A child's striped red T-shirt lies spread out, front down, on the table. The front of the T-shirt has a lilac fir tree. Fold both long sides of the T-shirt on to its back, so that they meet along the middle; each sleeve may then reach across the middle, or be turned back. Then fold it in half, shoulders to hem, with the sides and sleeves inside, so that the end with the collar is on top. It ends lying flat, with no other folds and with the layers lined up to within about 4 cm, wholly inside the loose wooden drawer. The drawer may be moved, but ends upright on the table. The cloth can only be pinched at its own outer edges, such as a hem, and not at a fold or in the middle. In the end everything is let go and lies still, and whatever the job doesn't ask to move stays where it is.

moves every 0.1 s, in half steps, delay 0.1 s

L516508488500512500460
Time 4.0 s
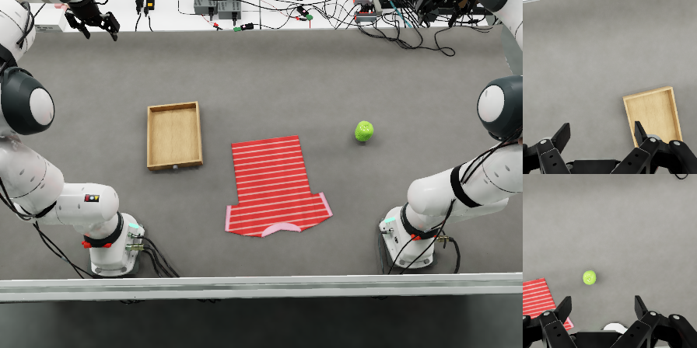C567 R637686450501599489600499492089e637629338 L371708460499600504599502490089e374629337

L529516475500522500460
L556532451499542502460
L577540429499556502463
L595546407501570502478
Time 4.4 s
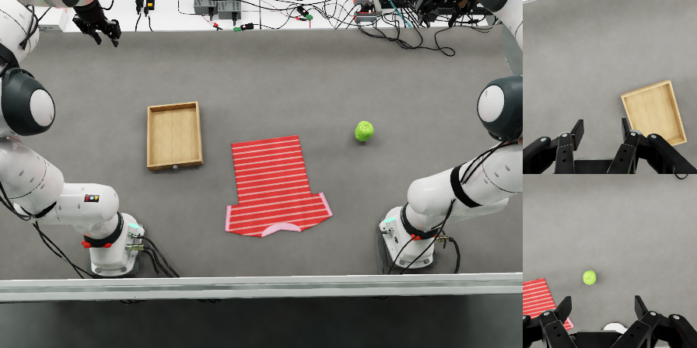C567 R637686450501599489600499492089e637629338 L377713456499600502597502475047e374628335

L603548393501578502488
L605550385501582502500
L604550383502584501500
L603552385502584501500
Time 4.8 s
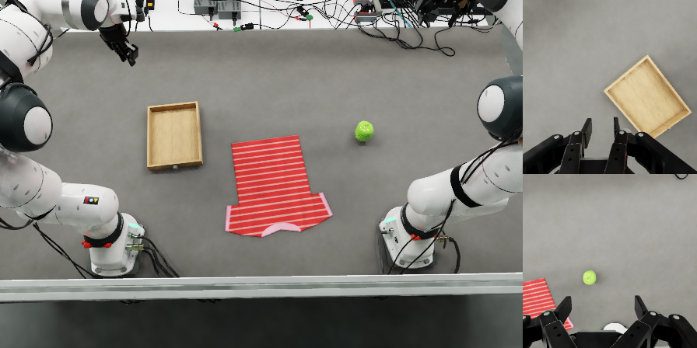C567 R637686450501599489600499492089e637629338 L394722443498600501579502439035e376627326

L603552387502584499500
L603552387502582499500
L604552387502582499500
L606550389501582496500
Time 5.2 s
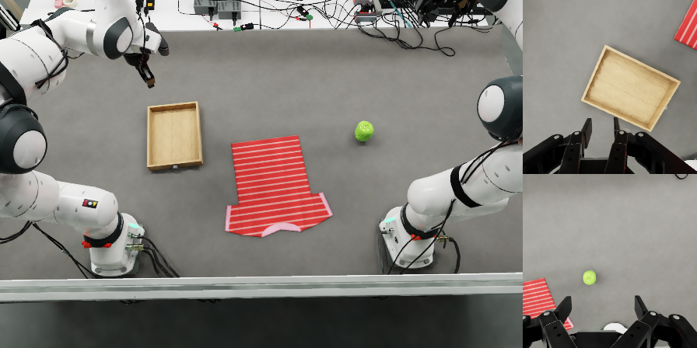C567 R637686450501599489600499492089e637629338 L410732428497600501547502412035e377626319

L606550389501584496500
L605550391501584496500
L603550393501582496500
L601550392501582496500
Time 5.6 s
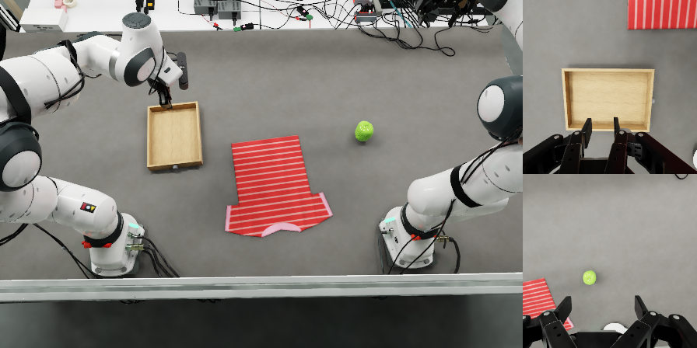C567 R637686450501599489600499492089e637629338 L427741413497600501505501400035e378626314

L599550392499582496500
L596550389499582496500
L592550388499582496500
L589552385499582496500
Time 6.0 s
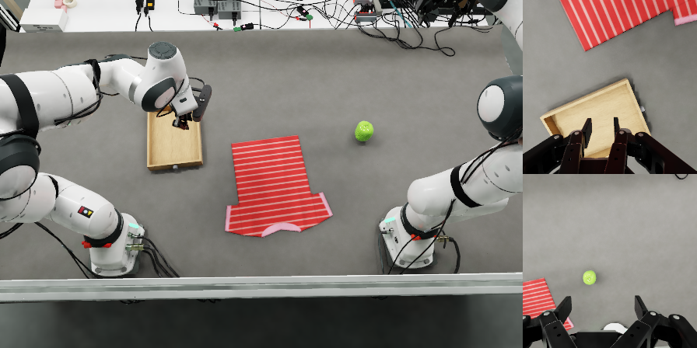C567 R637686450501599489600499492089e637629338 L442750397497600501464500407035e378626313

L587556382499584496500
L584558379497584497500
L582562377497582497500
L579564374495582497500
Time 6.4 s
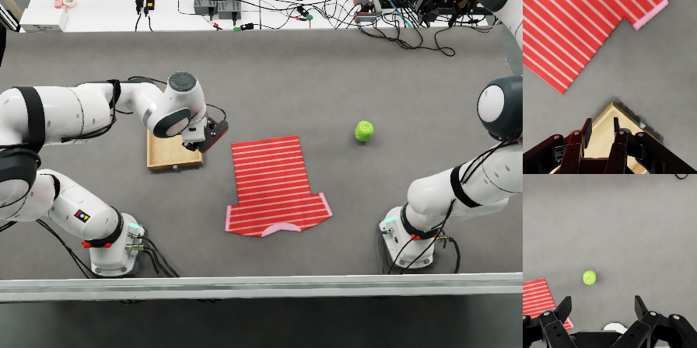C567 R637686450501599489600499492089e637629338 L454758379497600502428499430035e380626313

L575566373495582497500
L570566368495582497500
L567566365495582497500
L559560371495576497500
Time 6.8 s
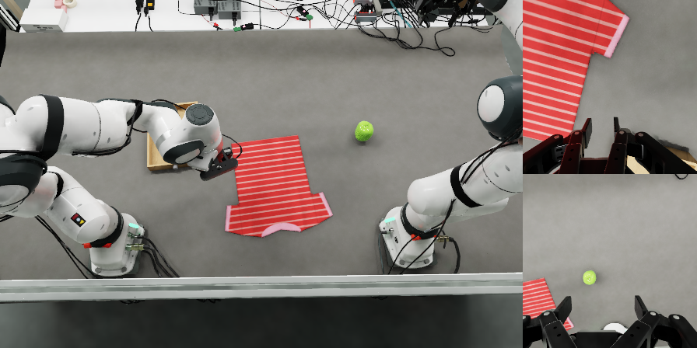C567 R637686450501599489600499492089e637629338 L464766362498600502408499461035e384626314

L553556379496570499500
L539544407496556499500
L531536430498546499500
L520522464501530498500
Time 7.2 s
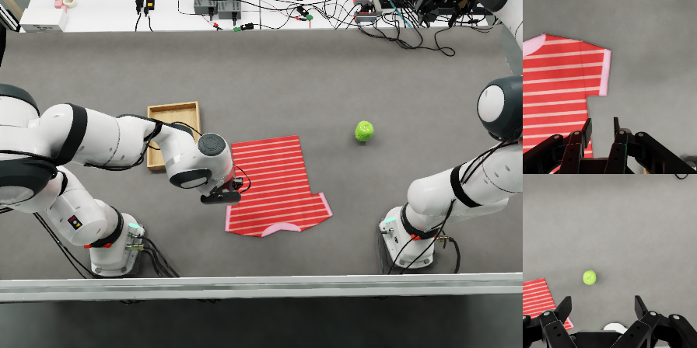C567 R637686450501599489600499492089e637629338 L471775343499600499400499496035e390627317

L512510487501518498500
L508502500501510498500
L507500504502508499500
L507498504502506499500
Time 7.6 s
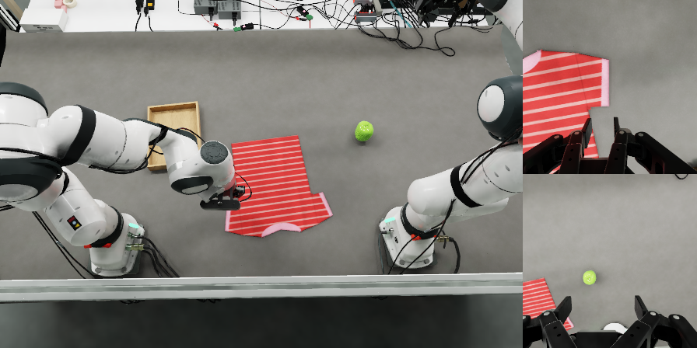C567 R637686450501599489600499492089e637629338 L472776341499600499400499501035e392628318

L505498503502506499500
L505498503
L503500503
hold
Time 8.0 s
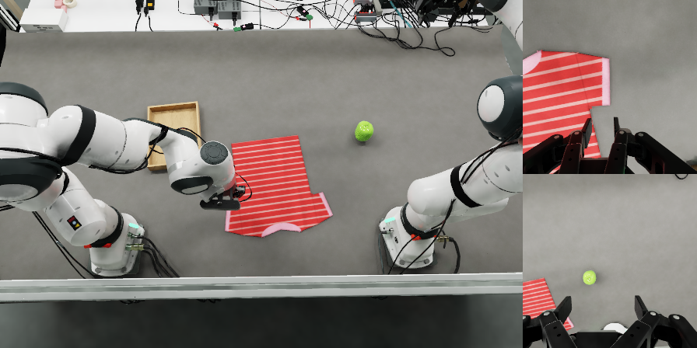C567 R637686450501599489600499492089e637629338 L473776341500600500400500504035e392628318

hold
hold
hold
L497524481
L494546459
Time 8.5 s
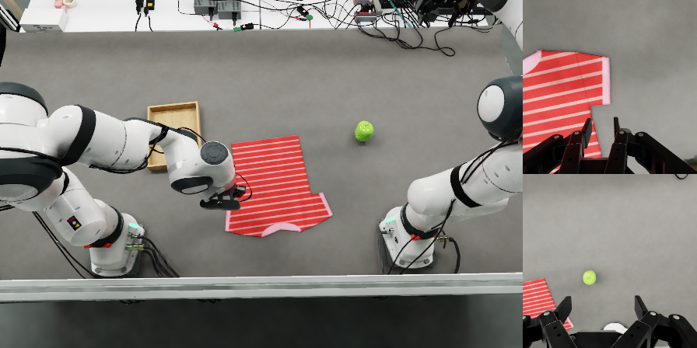C567 R637686450501599489600499492089e637629338 L473776341500600501400500505035e393628319

L493552455
L490564452498494501500
L490564458498494501500
L490560466498492499500
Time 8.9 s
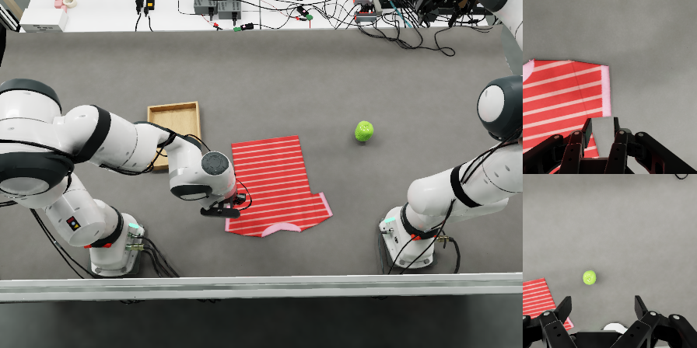C567 R637686450501599489600499492089e637629338 L473784336499600501400499507035e398630323

L491552471498492499500
L491544481498492499500
L491534487500494500500
L494526492500494500500
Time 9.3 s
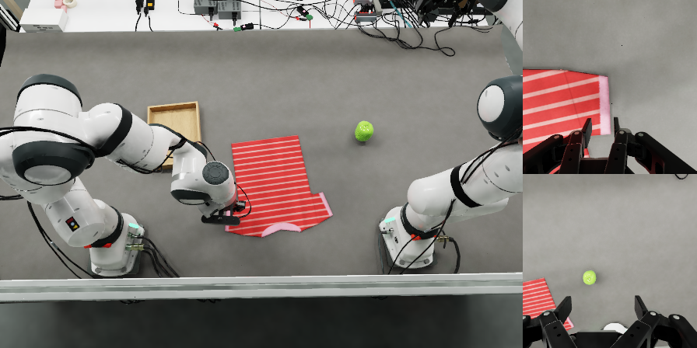C567 R637686450501599489600499492089e637629338 L472792332499600499400500506035e404633327

L497520495500494500500
L500518494500494500500
L502516494500494500500
L502518494500492500500
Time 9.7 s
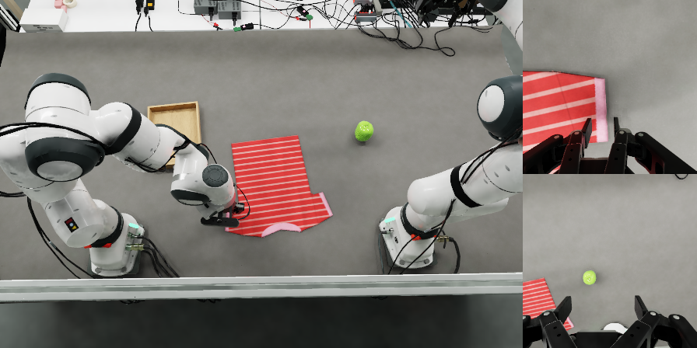C567 R637686450501599489600499492089e637629338 L471795332499600499400499506035e407634329

L503514495500492500500
L503508495501494498500
L503506495500494500500
L503506495500494500500
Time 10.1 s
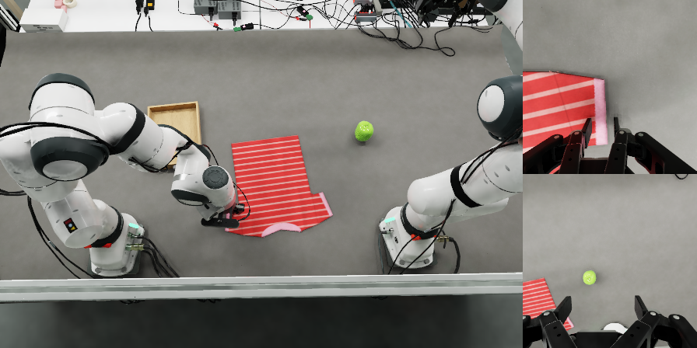C567 R637686450501599489600499492089e637629338 L471796332499600500400499506035e408635330

L502506494500492500500
L502506494500492500500
L502506494
L501506496
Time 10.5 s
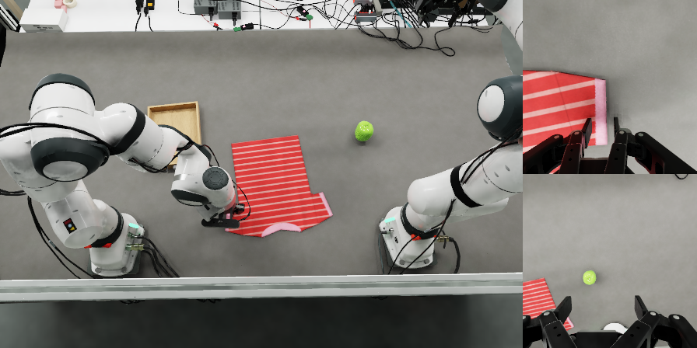C567 R637686450501599489600499492089e637629338 L471796332499600501400499504035e408635330

L501506496
L501506496
L501506496
L501506496
L501506496
L501506496
L501502496498500499465
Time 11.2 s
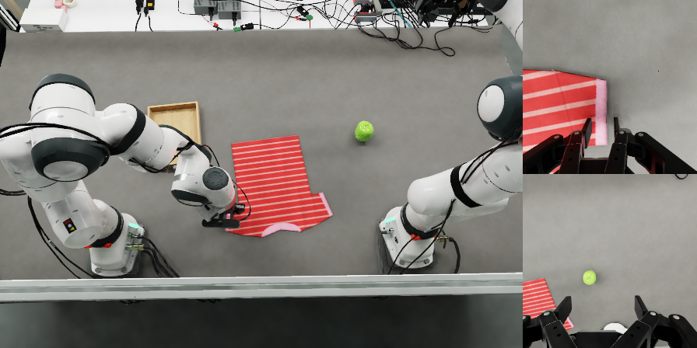C567 R637686450501599489600499492089e637629338 L472796332499600501400499503035e408635330

L499500496498500499465
L499500496498500499466
L491500496499500504479
L491500496499500504487
